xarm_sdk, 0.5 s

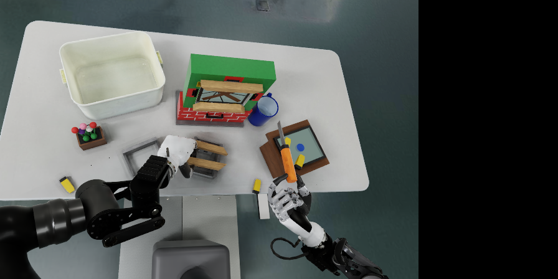R 298 -125 230, 99 3 13, -2 100 -8, 17, tips -63 125 174, -72 165 192, -67 123 143, -86 121 132, -107 126 124. L 359 73 52, -14 -62 -78, 99 -14 -7, 19, tips 31 116 190, 33 173 200, 40 128 150, 61 130 141, 82 136 135. Camera 195 170 748, 31 -19 -93, 0 -98 20
right.set_servo_cartesian([298.3, -125.5, 230.0, -31.3, 81.0, -30.0])
right.set_gripper_position(166)
right.move_thumb(-63.0, 125.0, 173.8)
right.move_index(-72.4, 165.4, 191.6)
right.move_middle(-66.5, 122.9, 143.1)
right.move_ring(-86.4, 121.2, 132.4)
right.move_little(-107.2, 125.8, 123.9)
left.set_servo_cartesian([359.4, 72.7, 52.0, -175.0, 38.9, 84.9])
left.set_gripper_position(174)
left.move_thumb(30.9, 116.5, 190.4)
left.move_index(33.4, 172.7, 199.8)
left.move_middle(39.8, 128.4, 149.8)
left.move_ring(60.5, 130.2, 140.8)
left.move_little(81.5, 135.6, 134.6)

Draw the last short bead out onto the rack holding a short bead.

right.set_servo_cartesian([298.4, -125.6, 230.0, -31.3, 81.0, -30.1])
right.set_gripper_position(0)
right.move_thumb(-63.4, 124.6, 173.9)
right.move_index(-72.3, 164.8, 191.5)
left.set_servo_cartesian([364.4, 71.1, 45.6, -176.4, 39.2, 83.7])
left.set_gripper_position(0)
left.move_thumb(30.9, 116.3, 190.4)
left.move_index(33.4, 172.8, 199.8)
